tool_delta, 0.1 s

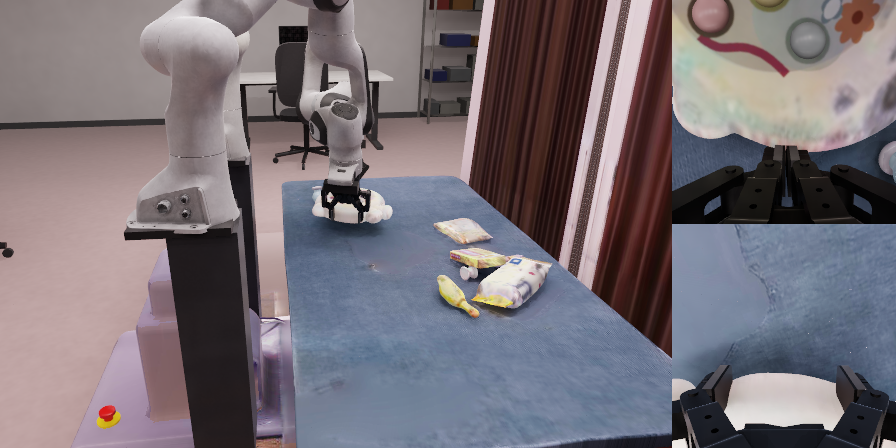R 27 546 1388, 2 97 23, -98 -3 20, 70. L 44 531 1612, 0 98 -20, -100 0 -1, 1. Camera 603, 0 38 93, 100 0 0

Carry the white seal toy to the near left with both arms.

R455499525500492498501 L536507537494507505499
